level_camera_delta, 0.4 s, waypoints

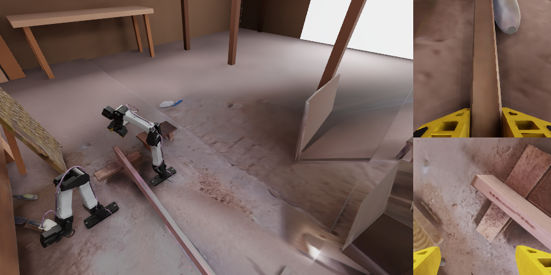R -623 833 1075, -41 86 30, 84 48 -23, 63. L -890 1153 527, -77 61 19, 23 -1 97, 24. Camera 1176, 0 63 78, 100 0 0

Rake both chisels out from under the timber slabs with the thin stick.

R500500500500500500501 L495451489500498502476
